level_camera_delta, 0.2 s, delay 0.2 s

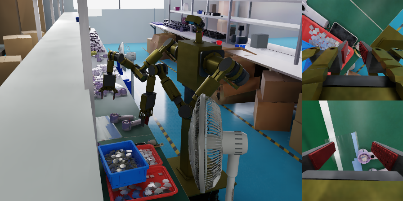R -332 737 2054, -13 99 2, 98 12 16, 82. L -40 731 1598, -14 99 8, 64 3 77, 27. Camera 891, 0 34 94, 100 0 0

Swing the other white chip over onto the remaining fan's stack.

R495494508501497499501 L500500500500500500501
